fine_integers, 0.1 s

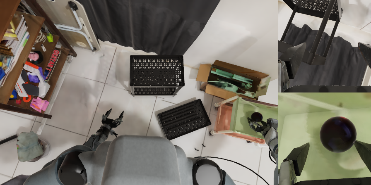R 239 -630 325, 59 1 -81, -13 -99 -10, 75. L 253 148 262, 80 -33 -50, 16 92 -35, 80. Camera 108 9 1445, 22 1 -98, 6 -100 0
23937,-63036,32472,-29215,2398,-9562,7493,25265,14803,26196,-220,21288,-4786,7953

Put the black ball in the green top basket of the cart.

23912,-63051,32469,-29218,2392,-9583,7584,25255,14794,26189,-227,21282,-4775,8002
